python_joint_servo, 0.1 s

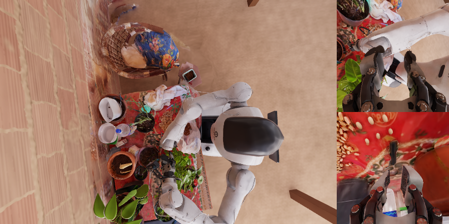R joints 5 -106 -44 -54 -86 -43 -1, 480 103 52, 29 11 -95, 18 97 17, 21. L joints -26 -27 0 -100 -47 -6 -67, 410 126 468, 8 -77 -63, -66 -52 55, 34. Camera 406 -52 1452, 1 -7 -100, -100 -2 0
right.servo_j([0.091, -1.844, -0.776, -0.940, -1.502, -0.755, -0.023])
right.gripper.move(0.021)
left.servo_j([-0.452, -0.465, -0.002, -1.738, -0.823, -0.099, -1.176])
left.gripper.move(0.034)

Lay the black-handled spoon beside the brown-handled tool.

right.servo_j([0.045, -1.866, -0.798, -0.873, -1.520, -0.742, -0.045])
left.gripper.move(0.035)
